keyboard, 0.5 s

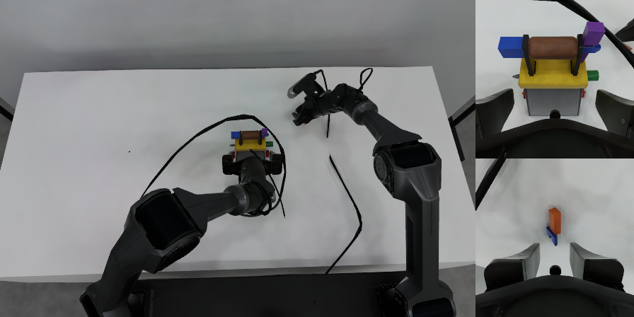R 173 905 525, -35 87 35, -72 -1 -69, 34. L 21 847 351, -1 71 71, 100 0 1, 98. Camera 954, -2 93 38, 100 2 0

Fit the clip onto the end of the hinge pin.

R> a8 f25 w8 q1 L> d8 f13 s17 k6 q2 l5 x56
